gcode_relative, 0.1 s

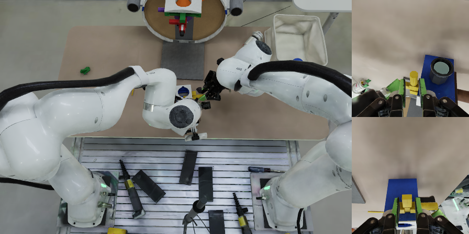R 352 -70 91, -6 50 -86, -99 -11 0, 26. L 294 -37 100, 52 -17 -84, -9 96 -25, 24. Camera -245 18 1165, 42 2 -91, 2 -100 -1

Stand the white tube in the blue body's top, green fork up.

T1 G91 G1 X0.0 Y0.0 Z0.0 A0.0 B0.0 C0.0 S26.4
T2 G91 G1 X2.1 Y-0.6 Z12.7 A-0.5 B1.7 C1.7 S45.9
